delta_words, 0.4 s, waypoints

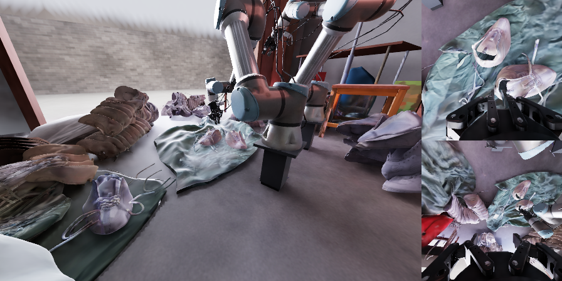R 408 -166 1257, -37 88 29, -67 -3 -74, 87. L 49 309 1129, 16 99 4, -79 15 -59, 22. Camera 449, 0 38 93, 100 1 0

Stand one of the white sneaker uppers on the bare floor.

L right 11 down 63 away 1 tipaway 2 cw 1 open 5
